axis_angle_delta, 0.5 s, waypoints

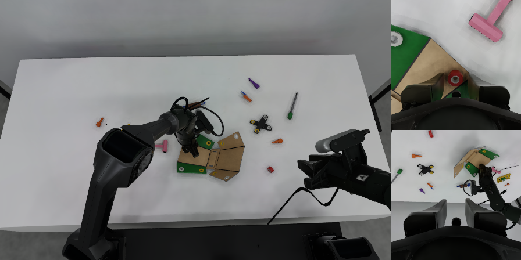R 192 -209 330, 49 40 -78, -40 89 21, 26. L 347 82 20, 0 -1 -100, 88 47 0, 34. Camera 20 38 954, 38 2 -93, -1 -100 -2

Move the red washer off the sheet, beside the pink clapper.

right position: 7.0 3.6 -3.3; rotation: 0.25 0.77 0.59 13.3; gripper: 2.5
left position: -0.1 0.2 -0.3; rotation: 0.92 0.17 -0.36 0.5; gripper: 0.0
